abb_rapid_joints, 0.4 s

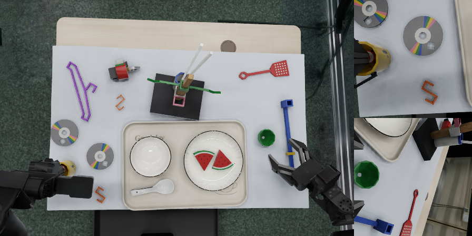R joints 36 -41 2 -83 -23 -20 28, 255 -354 66, 69 49 -54, 59 -81 1, 71. L joints 0 68 -57 -132 -31 54 -54, 193 274 82, 1 0 -100, -99 10 -1, 2. Camera 298 16 867, 6 -8 -100, 1 -100 8
T_ROB_R: MoveAbsJ [36.2,-40.9,1.9,-82.8,-22.6,-20.4,27.9], vmax, fine, tool0;
T_ROB_R: g_MoveTo 71.2;
T_ROB_L: MoveAbsJ [-0.4,67.5,-56.9,-131.8,-31.4,54.4,-54.0], vmax, fine, tool0;
T_ROB_L: g_MoveTo 1.6;

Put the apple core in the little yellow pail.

T_ROB_R: g_MoveTo 71.8;
T_ROB_L: MoveAbsJ [-0.3,66.3,-57.3,-129.4,-31.4,53.1,-53.1], vmax, fine, tool0;
T_ROB_L: g_MoveTo 0.0;
